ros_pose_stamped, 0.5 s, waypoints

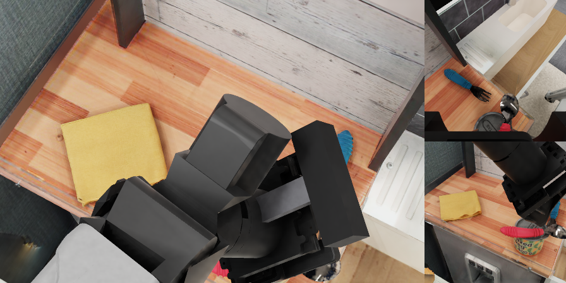R 316 -101 101, 43 -49 -76, -75 -67 0, 44. Camera 155 -120 754, 32 17 -93, 48 -88 0
pose: {position: {x: 0.3164, y: -0.1013, z: 0.1015}, orientation: {x: 0.856, y: -0.384, z: 0.317, w: 0.142}}
gripper: {position: 0.0441}

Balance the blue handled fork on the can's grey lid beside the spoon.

pose: {position: {x: 0.3740, y: -0.1101, z: 0.0933}, orientation: {x: 0.927, y: -0.050, z: 0.362, w: 0.084}}
gripper: {position: 0.0440}
